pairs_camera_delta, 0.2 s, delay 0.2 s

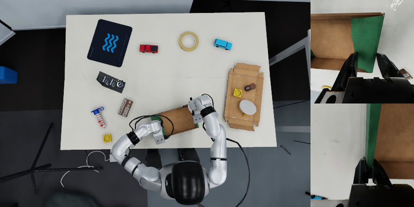R 204 23 1202, 3 11 99, -96 27 0, 9. L 9 120 1164, 7 7 100, -96 29 5, 42. Camera 1222, 0 -11 -99

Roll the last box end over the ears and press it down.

R: position x=-1 y=+0 z=+0 rotation rx=+0.0 ry=-0.2 rz=+0.3 grip=-9 | L: position x=-2 y=+2 z=+17 rotation rx=-1.4 ry=-3.9 rz=+0.4 grip=-22
